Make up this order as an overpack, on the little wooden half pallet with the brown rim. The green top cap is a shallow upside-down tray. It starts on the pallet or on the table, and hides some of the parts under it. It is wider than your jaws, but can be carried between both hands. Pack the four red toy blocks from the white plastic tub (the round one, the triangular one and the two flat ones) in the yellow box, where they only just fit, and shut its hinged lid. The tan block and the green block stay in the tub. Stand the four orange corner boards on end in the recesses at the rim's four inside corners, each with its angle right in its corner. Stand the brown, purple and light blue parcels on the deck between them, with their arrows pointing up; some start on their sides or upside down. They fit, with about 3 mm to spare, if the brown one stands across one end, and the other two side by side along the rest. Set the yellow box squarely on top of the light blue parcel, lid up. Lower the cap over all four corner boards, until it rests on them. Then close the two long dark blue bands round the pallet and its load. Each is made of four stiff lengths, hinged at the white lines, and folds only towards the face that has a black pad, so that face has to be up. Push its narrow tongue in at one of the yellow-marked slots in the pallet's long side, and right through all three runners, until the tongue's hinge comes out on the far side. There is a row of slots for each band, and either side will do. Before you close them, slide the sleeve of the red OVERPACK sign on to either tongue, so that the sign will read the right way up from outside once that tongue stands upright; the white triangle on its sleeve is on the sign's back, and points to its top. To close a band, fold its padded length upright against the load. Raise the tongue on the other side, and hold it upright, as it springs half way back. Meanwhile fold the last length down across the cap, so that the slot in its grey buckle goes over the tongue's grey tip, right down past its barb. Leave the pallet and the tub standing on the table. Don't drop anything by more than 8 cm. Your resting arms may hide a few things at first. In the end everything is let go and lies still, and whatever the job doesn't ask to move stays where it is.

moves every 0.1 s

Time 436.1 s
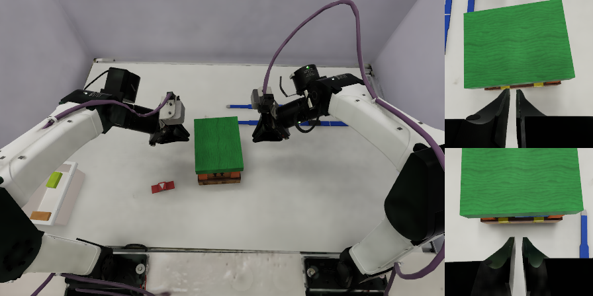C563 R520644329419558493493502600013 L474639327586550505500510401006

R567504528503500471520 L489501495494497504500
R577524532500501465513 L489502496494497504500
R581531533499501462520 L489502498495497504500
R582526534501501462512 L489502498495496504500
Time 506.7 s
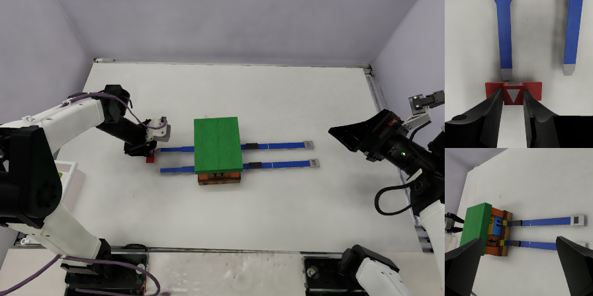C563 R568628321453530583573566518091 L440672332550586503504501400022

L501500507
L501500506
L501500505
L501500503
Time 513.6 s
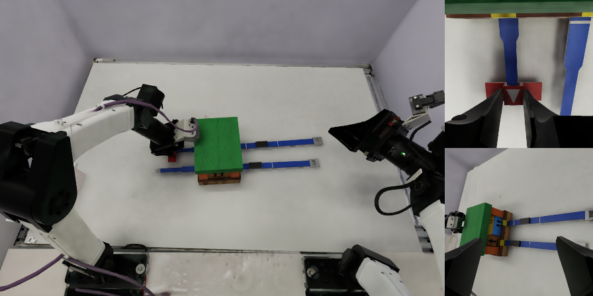C563 R568628321453530583573566518091 L458673333545589506506503400022

L514498507
L514498506
L512498506
L509498506
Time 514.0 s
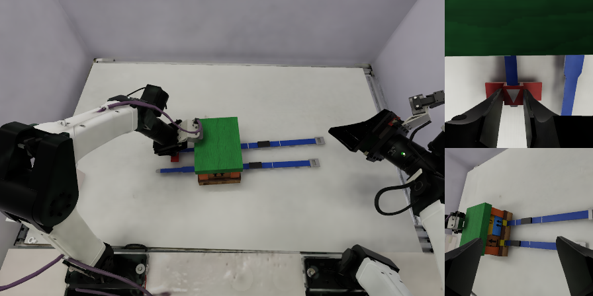C563 R568628321453530583573566518091 L460673333544589506506504400022

L508498506
L507498506
L507498506
L507498506
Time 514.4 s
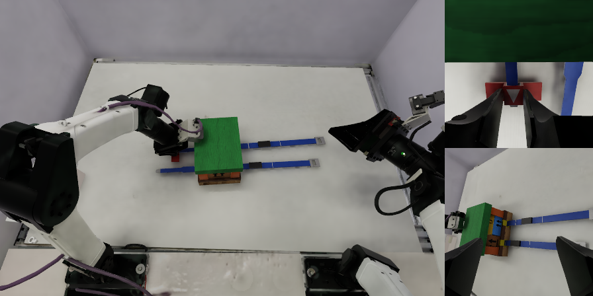C563 R568628321453530583573566518091 L460673333544589506506504400022

L506498505
L504499504
L502499502
L501499502
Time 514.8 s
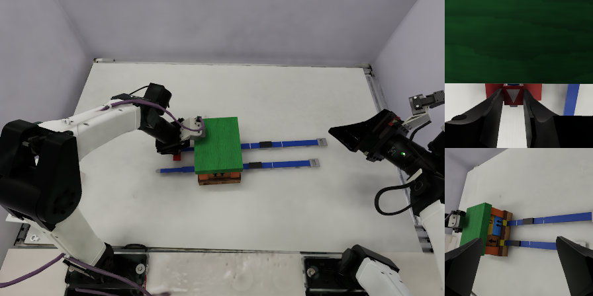C563 R568628321453530583573566518091 L461673334545589506507504400022

L501499501
hold
hold
hold
R484503501507483492490
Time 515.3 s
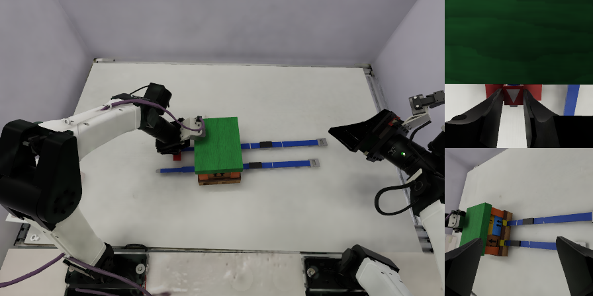C563 R568628321453530583573565518090 L461673334545589506507504400022

R469506501514465484490
R462515505517455478478
R460523507518451475485
R464531506517453475476
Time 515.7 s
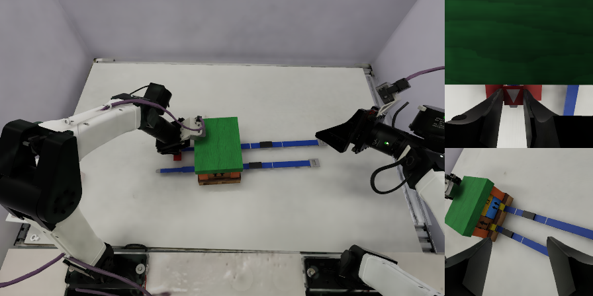C563 R560634326431534564571549551066 L462673334545589506507503400022

R465531504518454475485
R471534505517455472476
R476540506514456468485
R477541504513456468488
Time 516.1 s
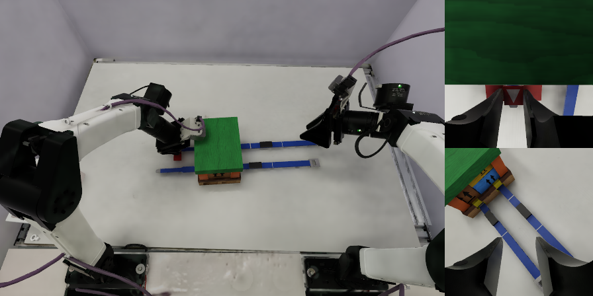C563 R552644332420548537551522583040 L462673334545589506507503400023

R478542502512456468500
R477540501511455470500
R477538501511455471500
R478537502507462475500
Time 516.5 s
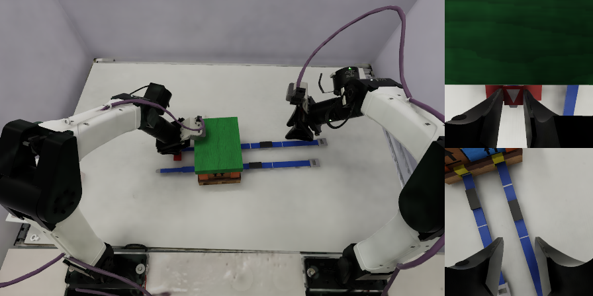C563 R543654339427568511515500599039 L462673334545589506507503400023

R479538502504469478500
R488540495500481485500
R497541490499489491500
R503529487498495495500
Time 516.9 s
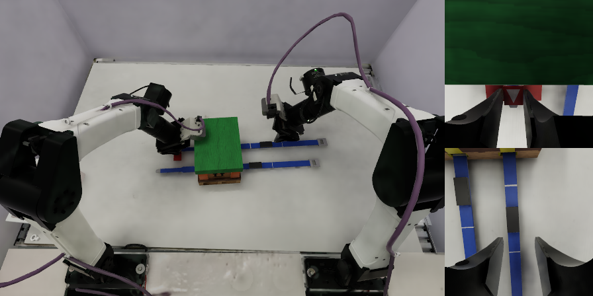C563 R538664340436577499494497600039 L462673334545589506507503400023

R505519489498498497500
R503511492
R502509492
R502509490497499499500
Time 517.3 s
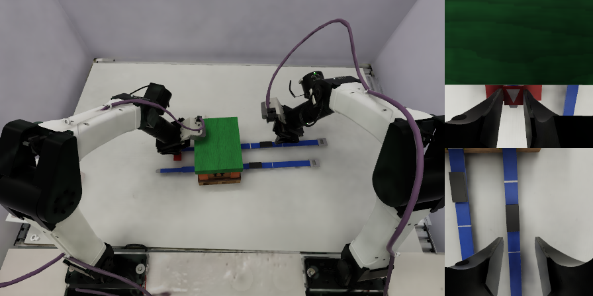C563 R538666341437578500493495600039 L462673334545589506507503400023

R502509489496499499500
R502508490496499499500
R501504494
R501503495
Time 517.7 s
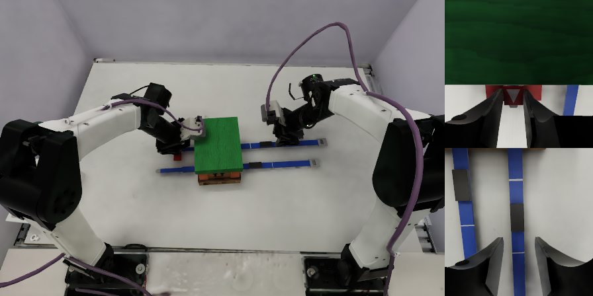C563 R538667339438578498493496600039 L462673334545589506507503400023

R501502496
R501502496
R500501497
R500501498
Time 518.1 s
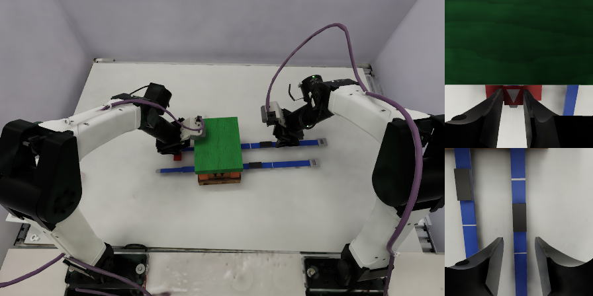C563 R538668338438578497492498600039 L462673334545589506507503400023

hold
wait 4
R494507502500502501500
R488514504499504501500
R486518504500503501500
